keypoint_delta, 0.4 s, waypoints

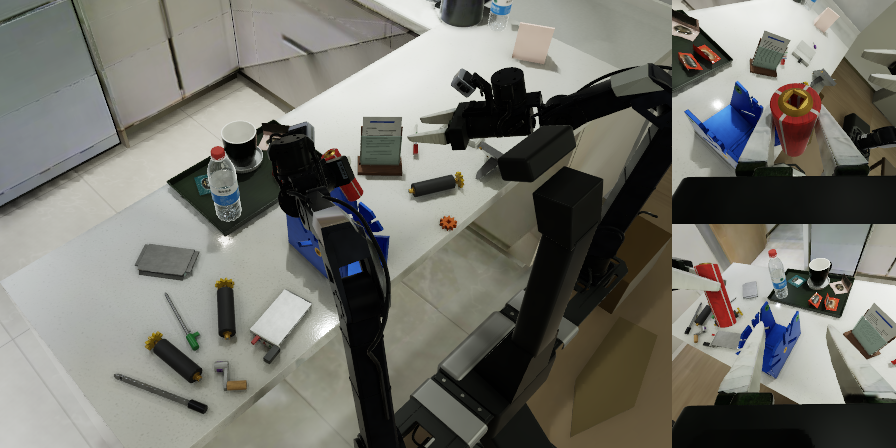R 164 813 961, -90 33 29, 34 13 93, 60. L -1 827 871, 36 38 85, 85 -51 -13, 36. Camera 1148, 0 75 66, 100 0 0

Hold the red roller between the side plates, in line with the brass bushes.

R465515478502502476488503480 L502541498488503503512491499
